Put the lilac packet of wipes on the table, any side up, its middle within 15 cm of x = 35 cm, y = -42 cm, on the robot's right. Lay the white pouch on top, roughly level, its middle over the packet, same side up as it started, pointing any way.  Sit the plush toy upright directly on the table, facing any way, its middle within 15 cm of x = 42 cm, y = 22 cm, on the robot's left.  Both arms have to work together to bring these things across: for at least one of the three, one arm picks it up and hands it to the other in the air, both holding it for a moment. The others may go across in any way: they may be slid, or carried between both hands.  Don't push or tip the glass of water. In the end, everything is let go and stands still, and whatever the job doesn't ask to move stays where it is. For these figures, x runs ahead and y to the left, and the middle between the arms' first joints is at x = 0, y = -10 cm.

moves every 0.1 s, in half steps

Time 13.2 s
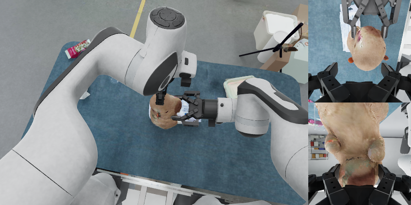C569 R517678315402519511489500401069e573585221 L508657323500600500489500401085e442586222

R482492522
R473494521
R477498521
R486494515
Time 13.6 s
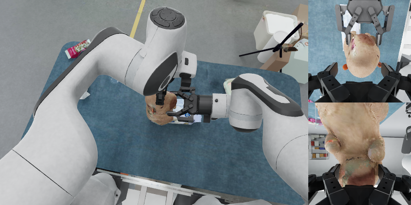C569 R513677319402518511489500401069e571585224 L508657323500600500489500401085e442586222

R490494512
R490494510
R490496510
R490496510
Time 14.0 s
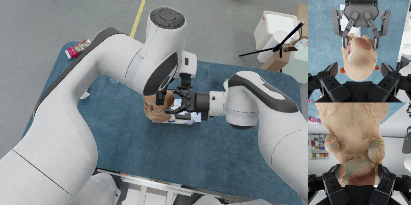C569 R511677321402518511489500401069e570585226 L508657323500600500489500401085e442586222

R490496510
R493494507
R498494502
R502494500
